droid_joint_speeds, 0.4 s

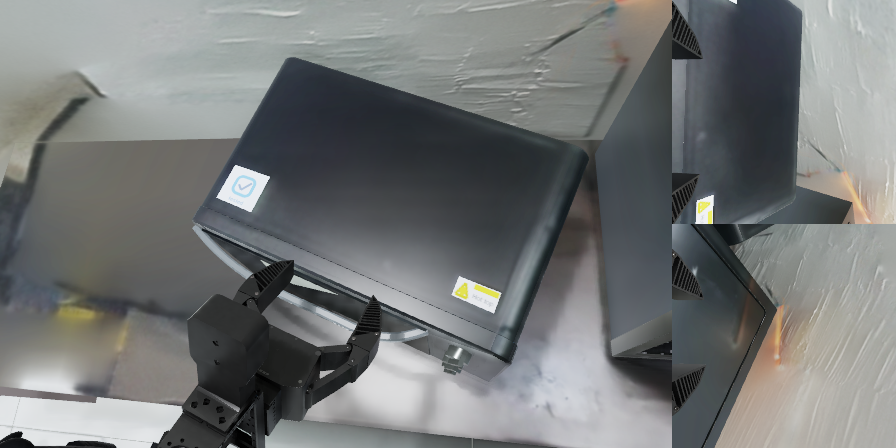R joints 70 -56 -77 -161 -84 36 -7, 347 -237 479, 80 40 -45, 50 -86 12, 53. L joints 73 29 50 -157 48 28 -13, 283 302 352, 80 -32 -51, -37 -93 1, 88. Camera 153 196 883, 33 19 -92, 8 -98 -18

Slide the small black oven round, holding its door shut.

[-0.08, -0.86, -0.19, 0.17, -0.57, 0.24, -0.61, 0.60, 0.02, 0.37, 0.50, 0.20, 0.36, 0.26, -0.20, 0.08]
